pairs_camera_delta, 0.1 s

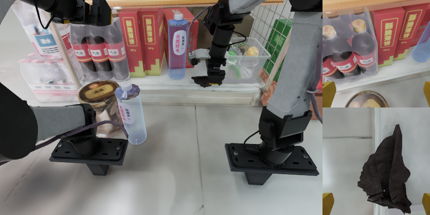R 197 -136 663, -2 62 79, 7 -78 62, 93. L -198 -253 466, 26 -19 95, 96 16 -23, 93. Camera 410, -4 -75 -67

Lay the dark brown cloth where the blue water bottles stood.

R: position x=+1 y=+1 z=+2 rotation rx=+0.0 ry=+0.4 rz=-0.2 grip=+1 | L: grip=+1
